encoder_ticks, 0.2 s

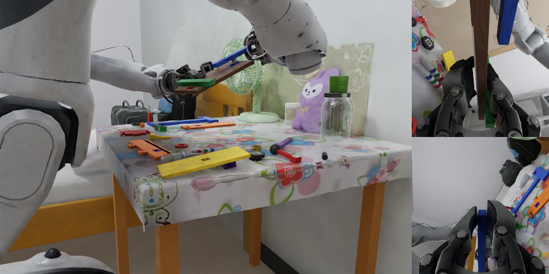R joints -25 -59 11 -59 55 -39 47, 500 9 272, 11 99 9, 38 4 -92, 12. L joints 83 -69 -65 -88 -7 -32 -49, 341 -1 180, 23 -97 4, -36 -5 93, 11. Camera -22 -813 207, 41 89 -20, 91 -42 0
1766,1373,2178,1371,2673,1609,2586,12,2989,1261,1303,1050,1964,1679,1486,11

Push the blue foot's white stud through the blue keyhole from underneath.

1763,1365,2178,1387,2676,1603,2593,0,2989,1261,1303,1050,1964,1679,1486,0
